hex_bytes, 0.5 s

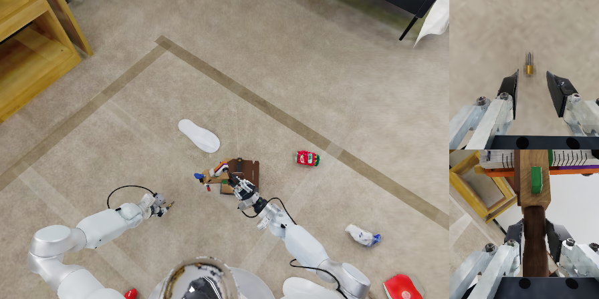R 38 1171 431, -73 -29 62, 53 -81 25, 24. L -260 1474 387, 34 87 37, 74 0 -67, 32. Camera 1531, 2 90 43, 100 -2 0

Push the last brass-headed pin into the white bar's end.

800800800800800800FFF7437FE9FA7ED88D814A88
